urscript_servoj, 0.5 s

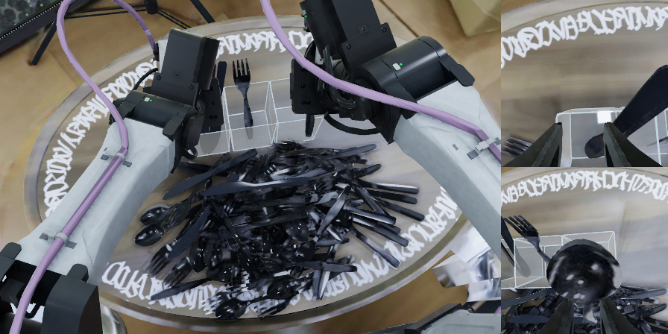R joints 16 87 78 -52 4 23, 364 -138 209, 49 6 -87, -10 -99 -13, 18. L joints -29 107 78 -29 -12 -22, 426 33 120, 56 -7 -83, -8 -100 3, 28. Camera 68 12 805, 32 -7 -95, -21 -98 0
servoj([0.2833, 1.5197, 1.3613, -0.9054, 0.0768, 0.3980]) # right
rq_move(205) # right
servoj([-0.5096, 1.8672, 1.3615, -0.5012, -0.2066, -0.3763]) # left
rq_move(175) # left

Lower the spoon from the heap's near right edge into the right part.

servoj([0.2949, 1.5707, 1.3948, -0.7594, 0.1247, 0.2996]) # right
rq_move(255) # right
servoj([-0.5003, 1.9002, 1.3530, -0.5603, -0.2079, -0.3854]) # left
